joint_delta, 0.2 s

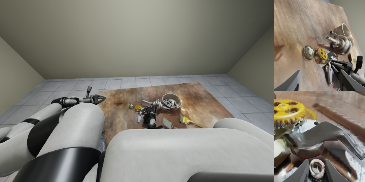R joints 37 15 -23 -117 -9 21 4, 418 -24 15, 80 25 -54, 29 -96 -1, 19. L joints 11 74 4 -97 81 37 -56, 464 321 181, 47 -82 -33, -34 -51 79, 45. Torso joints 680. Base. Camera 62 60 679, 70 0 -72, -1 -100 0

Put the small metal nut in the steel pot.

R502489506500486498489481 L500500500500500500500501 B500500500
